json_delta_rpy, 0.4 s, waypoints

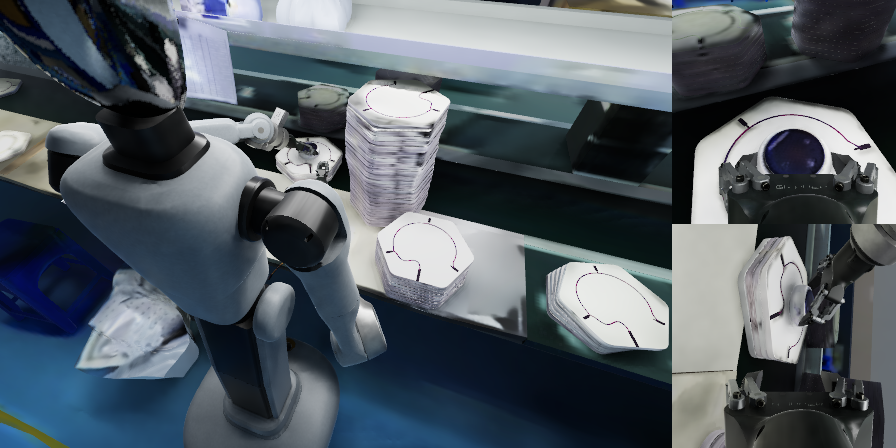R 519 -45 109, 90 22 -37, 36 9 93, 71. L 672 82 74, 70 -26 -67, -34 -94 0, 85. Camera -290 -377 833, 62 23 -75, 34 -94 0

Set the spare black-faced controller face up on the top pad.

{"right": {"position": {"x": 0.1, "y": 0.1, "z": 0.2}}, "left": {"position": {"x": 1.3, "y": 3.1, "z": -2.5}, "rotation": {"roll": -0.1, "pitch": 0.0, "yaw": 0.2}, "grip": 0.71}}
